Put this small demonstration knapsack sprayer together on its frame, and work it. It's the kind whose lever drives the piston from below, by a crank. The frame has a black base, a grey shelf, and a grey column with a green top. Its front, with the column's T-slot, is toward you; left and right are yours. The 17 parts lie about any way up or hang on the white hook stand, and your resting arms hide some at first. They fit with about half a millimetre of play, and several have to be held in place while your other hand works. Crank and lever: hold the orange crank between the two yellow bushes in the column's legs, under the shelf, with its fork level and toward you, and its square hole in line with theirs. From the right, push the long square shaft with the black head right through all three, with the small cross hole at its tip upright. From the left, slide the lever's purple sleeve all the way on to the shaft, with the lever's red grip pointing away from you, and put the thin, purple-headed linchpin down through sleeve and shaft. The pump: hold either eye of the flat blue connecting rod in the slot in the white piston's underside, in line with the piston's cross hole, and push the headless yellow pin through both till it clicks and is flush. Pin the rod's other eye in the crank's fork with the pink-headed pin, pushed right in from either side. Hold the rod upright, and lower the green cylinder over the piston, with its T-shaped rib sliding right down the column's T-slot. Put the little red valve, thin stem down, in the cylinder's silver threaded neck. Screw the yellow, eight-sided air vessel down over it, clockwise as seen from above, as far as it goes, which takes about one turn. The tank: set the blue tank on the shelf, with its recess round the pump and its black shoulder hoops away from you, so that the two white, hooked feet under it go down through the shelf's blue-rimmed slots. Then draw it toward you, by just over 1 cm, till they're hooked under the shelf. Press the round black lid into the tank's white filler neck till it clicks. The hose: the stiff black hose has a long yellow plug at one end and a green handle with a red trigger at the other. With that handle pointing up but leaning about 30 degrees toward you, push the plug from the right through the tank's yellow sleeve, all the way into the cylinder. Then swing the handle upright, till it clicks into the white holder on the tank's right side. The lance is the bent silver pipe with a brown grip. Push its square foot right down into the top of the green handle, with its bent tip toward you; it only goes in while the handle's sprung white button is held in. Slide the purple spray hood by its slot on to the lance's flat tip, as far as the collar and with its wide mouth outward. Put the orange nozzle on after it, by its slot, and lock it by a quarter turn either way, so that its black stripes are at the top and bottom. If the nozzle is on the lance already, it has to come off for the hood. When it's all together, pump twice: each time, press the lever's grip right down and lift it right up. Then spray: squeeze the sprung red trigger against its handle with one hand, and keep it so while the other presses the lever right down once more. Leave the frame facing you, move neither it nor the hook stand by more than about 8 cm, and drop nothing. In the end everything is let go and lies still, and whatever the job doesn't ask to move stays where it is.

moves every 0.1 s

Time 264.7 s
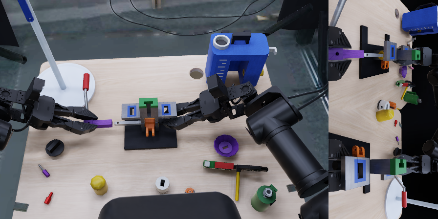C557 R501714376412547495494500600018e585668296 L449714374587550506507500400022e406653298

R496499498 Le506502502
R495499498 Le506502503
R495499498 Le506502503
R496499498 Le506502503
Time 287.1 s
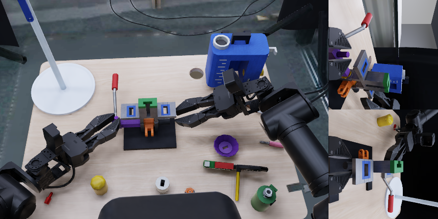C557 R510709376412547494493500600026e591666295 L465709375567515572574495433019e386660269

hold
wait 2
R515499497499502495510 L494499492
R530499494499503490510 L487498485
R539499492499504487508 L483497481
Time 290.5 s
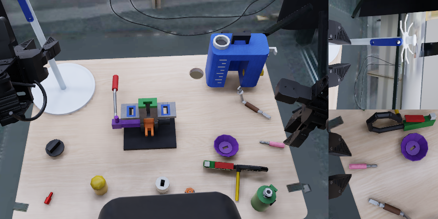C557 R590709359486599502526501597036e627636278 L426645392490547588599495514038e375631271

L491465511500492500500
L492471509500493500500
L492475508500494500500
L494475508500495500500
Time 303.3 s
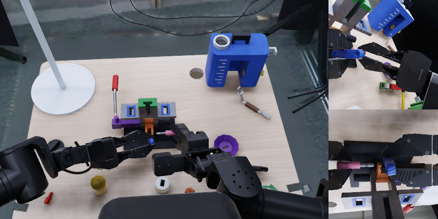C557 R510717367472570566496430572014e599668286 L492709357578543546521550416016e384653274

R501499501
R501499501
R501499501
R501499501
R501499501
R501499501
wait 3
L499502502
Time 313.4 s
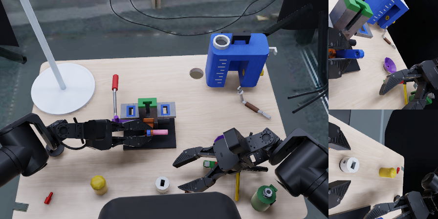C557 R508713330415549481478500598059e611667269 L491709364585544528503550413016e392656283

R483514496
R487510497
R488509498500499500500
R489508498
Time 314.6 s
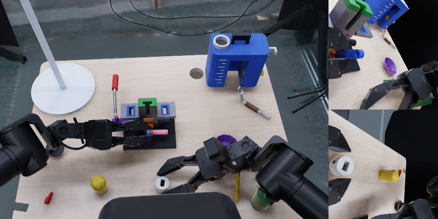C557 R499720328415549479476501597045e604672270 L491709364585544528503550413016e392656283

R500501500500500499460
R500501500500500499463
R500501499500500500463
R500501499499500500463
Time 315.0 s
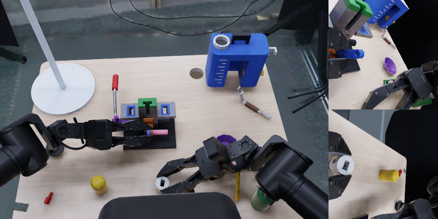C557 R499720328416549479476501597038e604672270 L491709364585544528503550413016e392656283

hold
hold
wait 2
R500485500
R500470500
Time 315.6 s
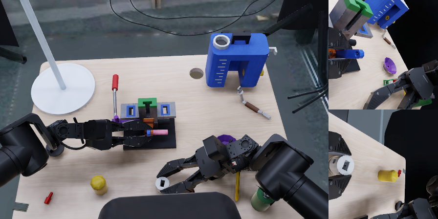C557 R499717328416549478476503597038e605671271 L491709364585544528503550413016e392656283

R501458499504498497490
R503457495507497493490
R505464489511494488490
R507473485513493484490
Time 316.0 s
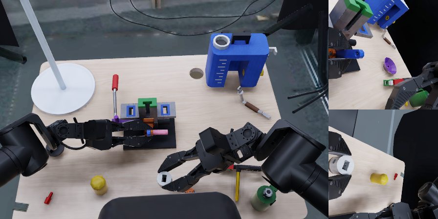C557 R501703325424562480472497596038e611664275 L491709364585544528503550413016e392656283

R508478483514492482490
R507479482514491482490
R506481484514491482490
R506482486515491482490
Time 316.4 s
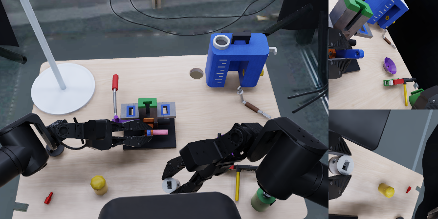C557 R505697319446583487459488591038e612657284 L491709364585544528503550413016e392656283

R505487490515491482490
R503490494514491482490
R502496499513491482490
R501500504514491482490
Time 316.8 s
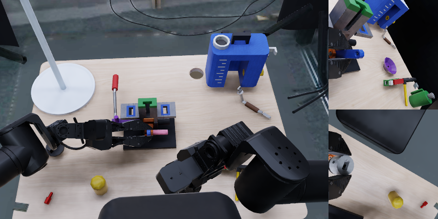C557 R507694318471596499446484583038e604648300 L491709364585544528503550413016e392656283

R501508512514491481490
R501513517514491481490
R501520526514492480490
R500524529513492480490e456464532
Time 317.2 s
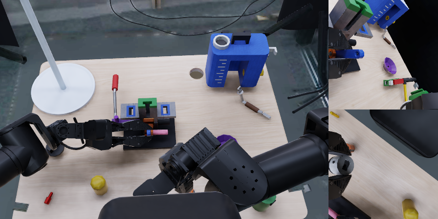C557 R507701325496599516433485573038e589636315 L491709364585544528503550413016e392656283

R500526532514492480490e453465528
R501524535515492480490
R501526534514492480490
R501527534513492481490
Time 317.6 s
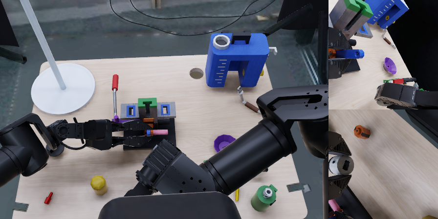C557 R507711338519592535423492563038e571628323 L491709364585544528503550413016e392656283

R501528523509494487490
R501529512505497493490e475507500
R501519503502499497490e486505500
R500506500
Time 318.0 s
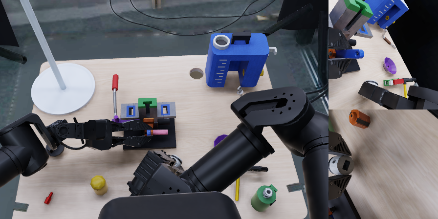C557 R507720343526587542420495560038e561629323 L491709364585544528503550413016e392656283

hold
hold
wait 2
R500503501
R500506501
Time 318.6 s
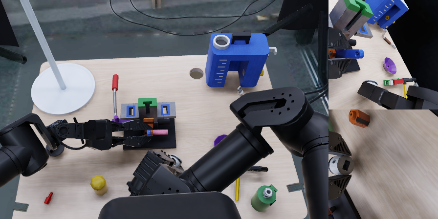C557 R507720343526587542420495560038e561629323 L491709364585544528503550413016e392656283

R500506500499500500490
R500505499
R500505500
R500503500
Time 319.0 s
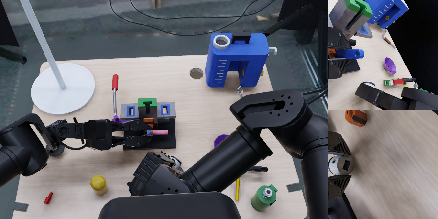C557 R507722343526587542420495560038e561630323 L491709364585544528503550413016e392656283

hold
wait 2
R500501500500500500520
R500501500500500500520
R500500500500500500518
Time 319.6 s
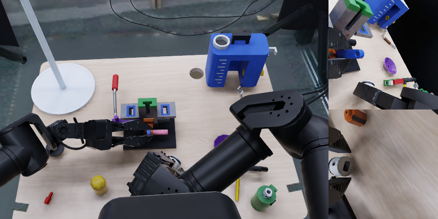C557 R507722343526587542420495560051e561630323 L491709364585544528503550413016e392656283

R500500499500500500508
hold
hold
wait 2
R497487493498500501500
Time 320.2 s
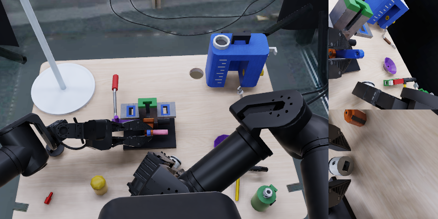C557 R507722342526587541420496560056e562630323 L491709364585544528503550413016e392656283

R494473486496500503500
R497473488490499509500
R504481490484499513500
R510486493482501515500
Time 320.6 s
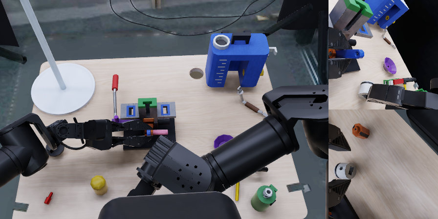C557 R507714337515596526419497559056e577628321 L491709364585544528503550413016e392656283

R509486492482500515500
R510487492481500515500
R510486494481500516500
R510487496482501515500
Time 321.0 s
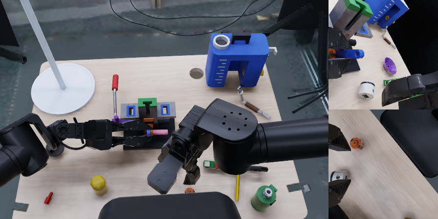C557 R510709332494600497419496558056e598630312 L491709364585544528503550413016e392656283

R511487496482501514500
R511488496482501515500
R511489498482501515500
R510492503481501514500
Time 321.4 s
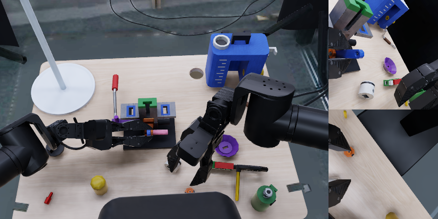C557 R514704328474592470419495558056e607632306 L491709364585544528503550413016e392656283

R510495508481500513500
R506508528486501511500
R499519544490501508500
R494525551494501504500
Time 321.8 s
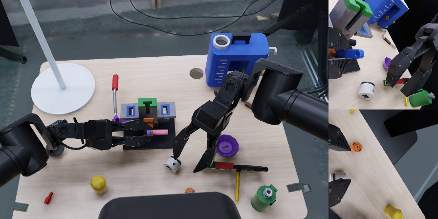C557 R515707340462580454419495558056e600638309 L491709364585544528503550413016e392656283

R492527554
R494516533
R497505512
hold
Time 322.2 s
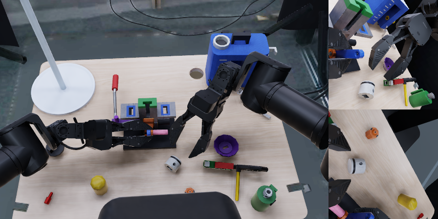C557 R514713351462580453419495559056e587642314 L491709364585544528503550413016e392656283

hold
hold
R496508497499500499500
R494515495498500497500
R493517493498500497500
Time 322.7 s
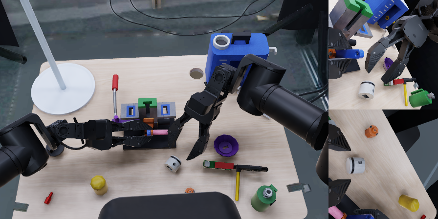C557 R512716350463580452419498559056e585643314 L491709364585544528503550413016e392656283

R495514494
R496512495499500498500
R498510496
R497508497
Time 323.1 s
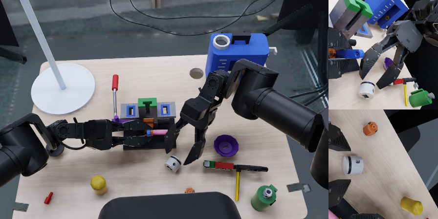C557 R510720348465580451419500559056e583645314 L491709364585544528503550413016e392656283

R498508497
R498507496e499497502
R498507495e499497502
R500505497
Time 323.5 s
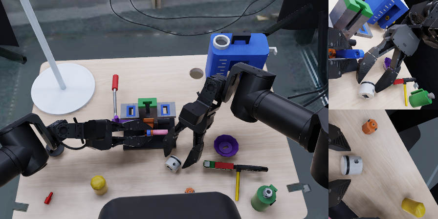C557 R509722347465580451419500559056e583644315 L491709364585544528503550413016e392656283

R500502499500500500460
R500501500500500500460
R500501500500500500460
R500501499500500500463
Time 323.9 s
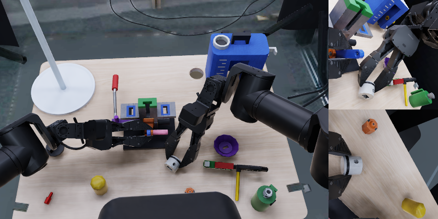C557 R509723347465580451419500559038e583644315 L491709364585544528503550413016e392656283

R500501500500500500463
R500501500500500500463
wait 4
R501485499
R501470499
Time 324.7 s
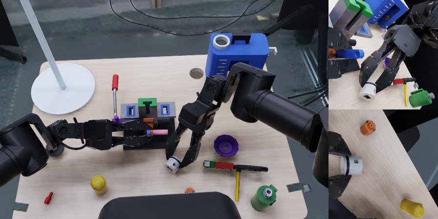C557 R509720346465580451419501559038e584643315 L491709364585544528503550413016e392656283

R499457504503498501490
R497454507506496501490
R495455510512491501490
R494458513518487502490
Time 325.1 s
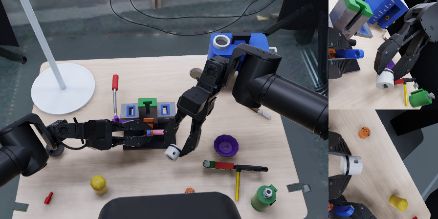C557 R508704348469585457414494551038e589635316 L491709364585544528503550413016e392656283

R493461515520485502490
R493462515519486502490
R492463515519486502490
R492463515520485502490
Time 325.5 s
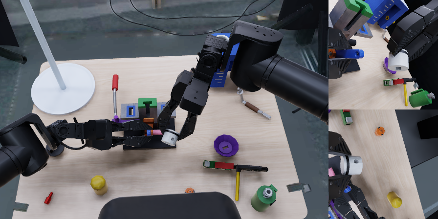C557 R506690354474593476406481529038e590627317 L491709364585544528503550413016e392656283

R492463515520485502490
R492463515519486502490
R492464514519486502490
R492464514519485502490
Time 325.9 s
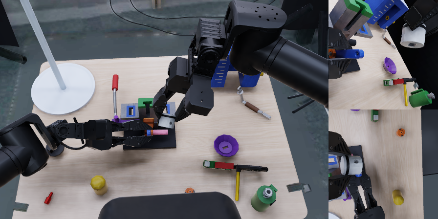C557 R503677360475597496403475503038e590620318 L491709364585544528503550413016e392656283

R492467512519485502490
R491469511520486502490
R492475508519485502490
R493479506519485502490
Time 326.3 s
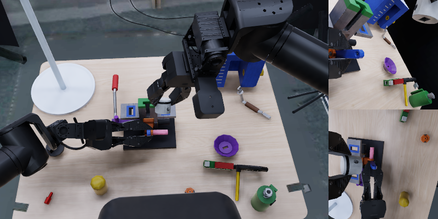C557 R500667364471594517406475475038e591615318 L491709364585544528503550413016e392656283

R493486504519486502490
R493489501519486502490
R494495499519485501490
R494498497518485501490
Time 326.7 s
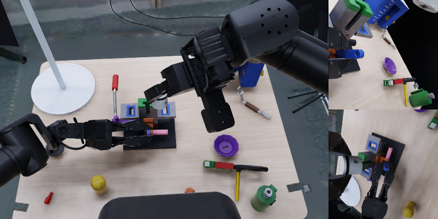C557 R497664365464586536414484451038e595616316 L491709364585544528503550413016e392656283

R493504494518485502490
R493508493518486502490
R494513489518486501490
R494515488518485501490
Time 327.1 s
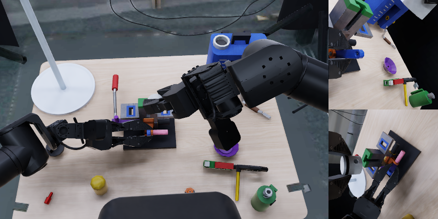C557 R495667364455575548425497434038e600622313 L491709364585544528503550413016e392656283

R494517487518485502490
R495519487518486502490
R495520485517486501490
R494520485517485501490
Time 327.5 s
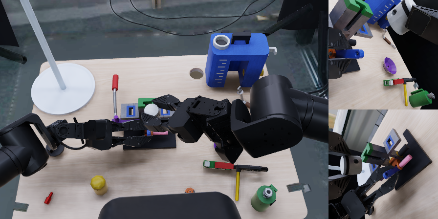C557 R492674361442560556440515422038e608630306 L491709364585544528503550413016e392656283

R494521485517485501490
R495522484517486501490
R495523484517486501490
R496524484516486501490
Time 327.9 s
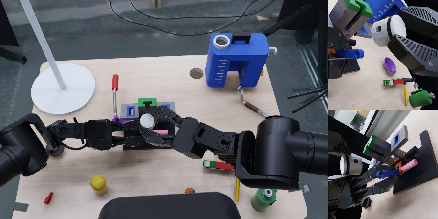C557 R489681356428540556459540418038e614636297 L491709364585544528503550413016e392656283

R498530487510490500490
R500534492505495499490
R501521497
R500508497
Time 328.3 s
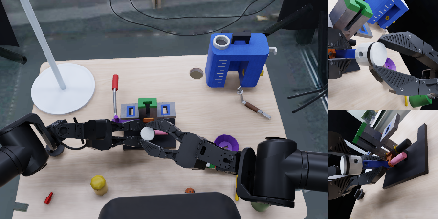C557 R489691354424537554465546419038e616640294 L491709364585544528503550413016e392656283

R499498500
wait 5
R501500501499499501490
R502502502
R504505505
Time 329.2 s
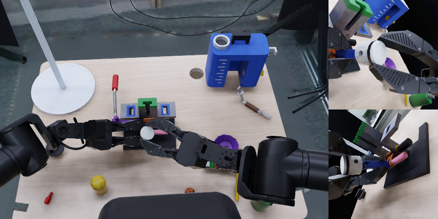C557 R489691354423536553465545418038e616640294 L491709364585544528503550413016e392656283

R503506503
R501507502
R500507502
R500508502
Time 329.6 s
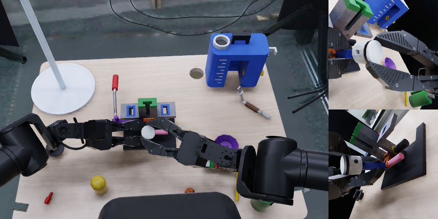C557 R489693355423536553465545418038e616640294 L491709364585544528503550413016e392656283

R501508503
R501508502
R502509503 L502499499
R502509504 L502499499
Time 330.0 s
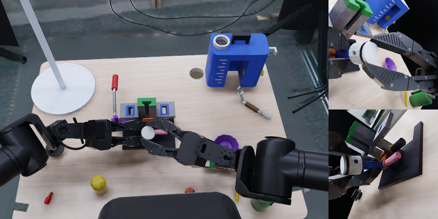C557 R489695356423536553465545418038e615641294 L490710364585545528503550413016e392656283

R501507503
R501505502
R501503501
R501502500
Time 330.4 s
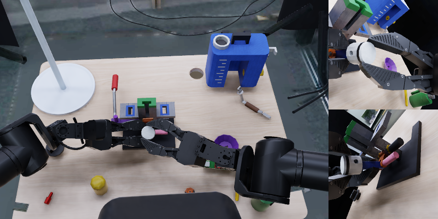C557 R489696357423536553465545418038e614642294 L490710364585545528503550413016e392656283

R501502500
R501502500
R501502500
R501502500
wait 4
L500500500500500500514
L500500500500500500510
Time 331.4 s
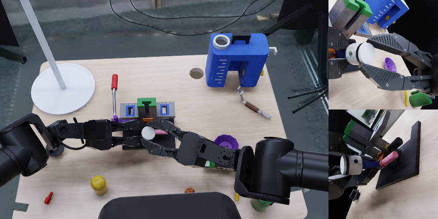C557 R489697357423536553465545418038e614642294 L491709364585544528503550413020e392656283

L500500500500500500508
hold
hold
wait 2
L488494496
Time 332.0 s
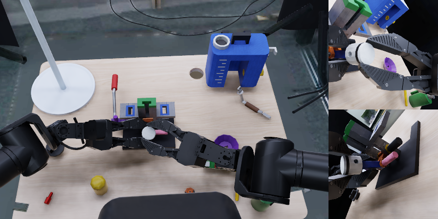C557 R489697357423537553465545418038e614642294 L490709364585544528503550413024e391655282

L476488492
L470485492
L472485491
L477487482500500500510
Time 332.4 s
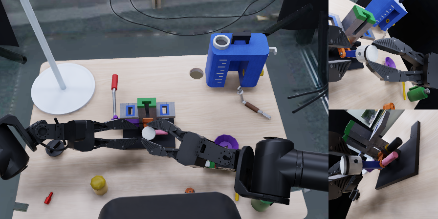C557 R489697357423537553465545418038e614642294 L479704360585545528503550413025e385650277

L482489473500500500510
L490492476500500500507
L496495473
L500497467
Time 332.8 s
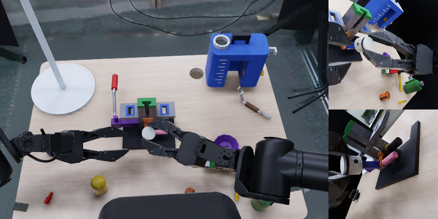C557 R489697357423537553465545418038e614642294 L475700350585544529503550414033e378645268

L501499461
L502499475
L509501477497499499500
L515501473495497499500
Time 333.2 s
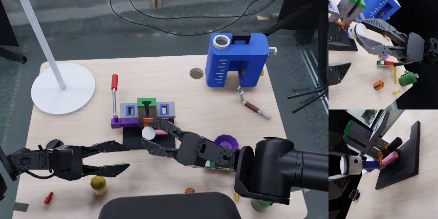C557 R489697357423537553465545418038e614642294 L477700339584545529505548413033e374641262

L519502465494498499500
L525502471493497498500
L530504477492496498500
L533504479492496498500
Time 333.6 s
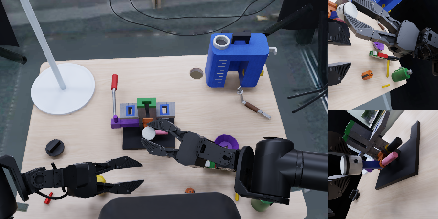C557 R489697357423537553465545418038e614642294 L487702329584546530511539409033e374641260

L521502486495498498500e504511499
L521503487494498498500e505513500
L527505488493496499500
L536503482492496497500
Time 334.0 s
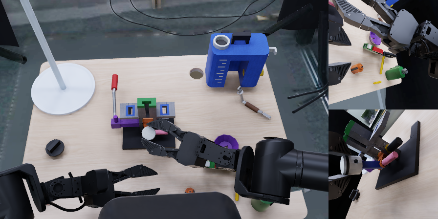C557 R489697357423537553465545418038e614642294 L497703324583547530516531406033e376646261

L522501488495498498500
L521503487494498499500
L527505487493496499500
L535503481492496497500
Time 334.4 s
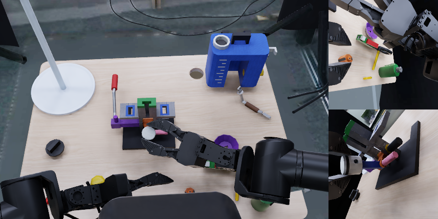C557 R489697357423537553465545418038e614642294 L507705320583548530522522405033e380652264

L521503487495498498500
L521503488495498499500
L526505487493496499500
L532503482492497497500
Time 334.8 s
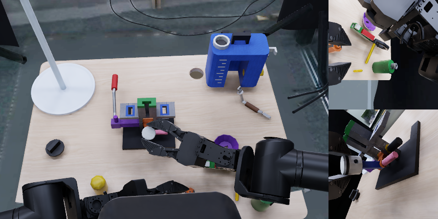C557 R489697357423537553465545418038e614642294 L517706315582548530527513405033e385659267

L521504488494498499500e514519501
L517503491495498499500e513517499
L516501493496497499500
L516502492496498499500
